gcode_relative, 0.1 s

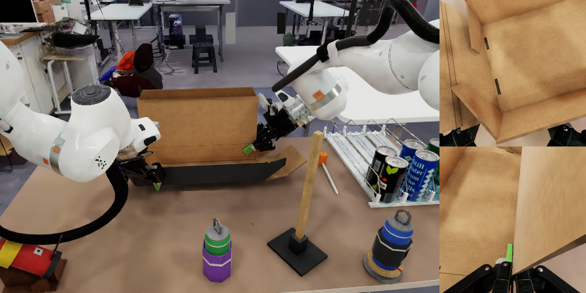R 685 -104 43, -3 78 -62, 100 7 3, 5. L 532 208 40, 38 -10 -92, -28 -96 -2, 84. Camera -149 53 564, 85 -7 -52, -8 -100 0

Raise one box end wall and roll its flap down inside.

T1 G91 G1 X-0.2 Y0.3 Z0.0 A0.0 B0.0 C0.0 S0.0
T2 G91 G1 X0.1 Y-0.4 Z0.1
